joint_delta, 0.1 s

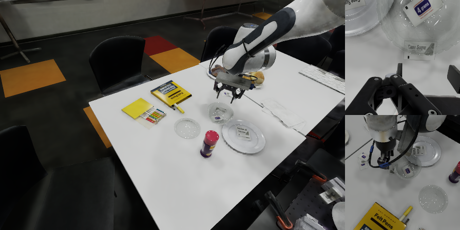R joints 4 36 -14 -112 15 147 43, 603 -106 65, 0 0 -100, 90 44 0, 67. Camera 249 528 618, 53 -45 -72, -59 -80 7

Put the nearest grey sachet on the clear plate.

R498505502503502503493500
